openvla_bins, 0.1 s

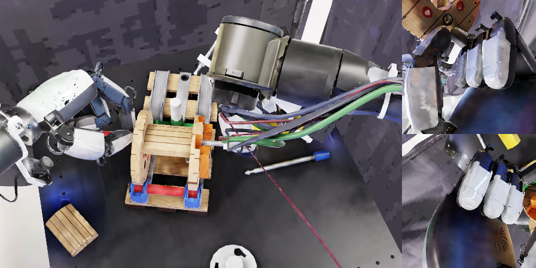R 62 15 666, -22 80 57, -9 56 -82, 11, tips 33 87 68, 33 51 74, 25 75 6, 39 75 -6, 52 74 -22. L -96 -2 658, 93 25 25, 11 -87 49, 0, tips 24 -80 64, 23 -53 66, 23 -72 9, 39 -70 -3, 56 -67 -12. Camera 698, 0 -49 -87

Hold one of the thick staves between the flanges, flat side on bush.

125 128 128 128 128 128 0 128 128 128 128 128 128 128 128 128 128 128 128 128 128 128 128 128 128 128 128 128 0 128 128 128 128 128 128 128 128 128 128 128 128 128 128 128
